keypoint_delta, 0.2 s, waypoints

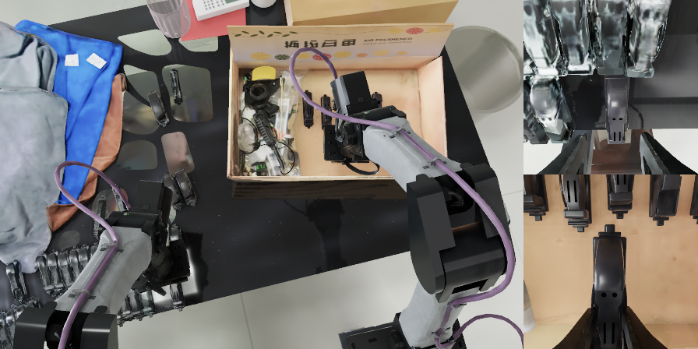R 163 939 320, -1 98 21, 100 0 1, 17. L -173 942 72, 4 98 -18, 97 0 24, 34. Camera 1005, 0 96 27, 100 0 0

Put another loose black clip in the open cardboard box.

R500533503505500497496500498 L503525504496501498504501501
